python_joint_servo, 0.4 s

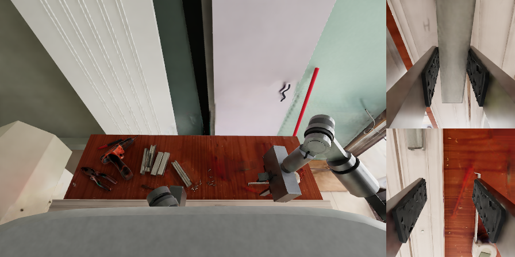R joints 136 -61 -129 -110 64 115 -33, 316 -270 149, 0 15 -99, 100 -1 0, 45. L joints -76 -111 161 -111 18 119 -142, 199 41 88, -2 -13 -99, 99 -13 0, 25. Torso joints 370. Base. Head 0 52. Camera 62 -2 855, 61 0 -79, -1 -100 0
right.servo_j([2.379, -1.063, -2.248, -1.915, 1.109, 2.008, -0.573])
right.gripper.move(0.045)
left.servo_j([-1.335, -1.937, 2.802, -1.944, 0.323, 2.071, -2.474])
left.gripper.move(0.025)
torso.move(0.370)
base.move(0.000, 0.000, 0.000)
head.move(0.000, 0.900)

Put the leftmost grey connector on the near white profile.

right.gripper.move(0.044)
left.servo_j([-1.232, -1.926, 2.816, -1.915, 0.417, 1.962, -2.571])
left.gripper.move(0.000)
head.move(0.000, 0.898)
